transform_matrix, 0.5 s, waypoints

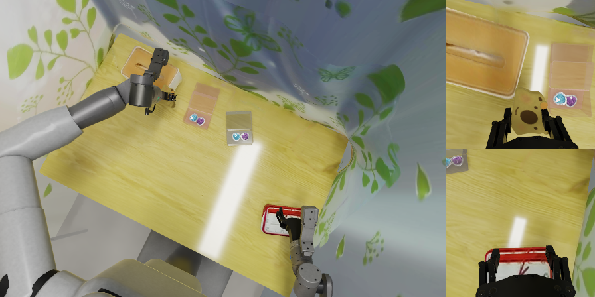R 358 -257 116, 61 22 -76, 34 -94 0, 69. L 527 294 141, 29 8 -95, 26 -97 0, 43. Camera 308 -30 1096, 14 7 -99, 43 -90 0
right matrix: 0.713 0.345 0.610 0.358 0.263 -0.939 0.223 -0.257 0.650 0.001 -0.760 0.116; gripper: 0.069
left matrix: 0.922 0.256 0.290 0.527 0.244 -0.967 0.077 0.294 0.300 -0.001 -0.954 0.141; gripper: 0.043

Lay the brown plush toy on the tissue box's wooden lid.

right matrix: 0.714 0.345 0.609 0.358 0.264 -0.939 0.222 -0.257 0.649 0.002 -0.761 0.116; gripper: 0.070
left matrix: 0.914 0.274 0.298 0.572 0.263 -0.962 0.076 0.371 0.307 0.009 -0.952 0.149; gripper: 0.032
